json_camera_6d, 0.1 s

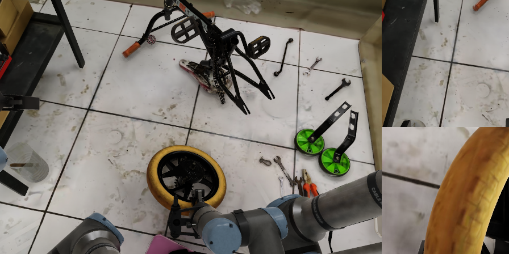R 7 248 964, -20 3 98, 1 -100 4, 50. L -405 -54 724, -2 -3 100, 100 2 2, 88. Camera 1056, 3 -47 -88
{"right": {"position": [0.007, 0.248, 0.964], "rotation": [-0.980, -0.012, -0.199, 0.005, -0.999, 0.037], "gripper": 0.050}, "left": {"position": [-0.405, -0.054, 0.724], "rotation": [0.022, -0.999, -0.027, 1.000, 0.022, 0.017], "gripper": 0.088}}

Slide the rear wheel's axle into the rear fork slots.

{"right": {"position": [0.008, 0.229, 0.953], "rotation": [-0.980, -0.014, -0.200, 0.007, -0.999, 0.036], "gripper": 0.009}, "left": {"position": [-0.405, -0.054, 0.724], "rotation": [0.022, -0.999, -0.027, 1.000, 0.022, 0.017], "gripper": 0.088}}
